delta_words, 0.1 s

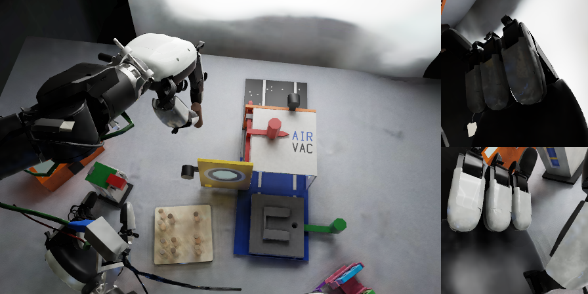R -205 675 189, 26 44 86, 96 0 -29, 50, tips 45 108 70, 49 33 75, 28 75 5, 41 72 -10, 52 72 -28. L -41 529 305, 74 65 -18, 25 -1 97, 14, tips 36 -91 71, 37 -50 73, 22 -73 10, 36 -72 -4, 50 -71 -18. Camera 731, 0 91 41, 100 0 0

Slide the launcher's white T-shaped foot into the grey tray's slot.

R left 14 up 3 away 5 cw 5 tipleft 1 open 6t500500500i500500500 L right 0 tipaway 0 close 14t500500500i500500500
